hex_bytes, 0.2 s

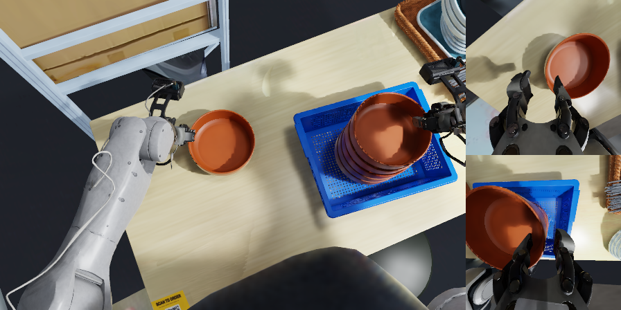R 423 862 310, -21 92 34, 95 10 31, 42. L -124 966 313, 19 92 35, 98 -13 -18, 42. Camera 1062, 0 97 26, 100 0 0

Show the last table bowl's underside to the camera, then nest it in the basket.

800800800800800800A597BC84C8BA800800800A6B
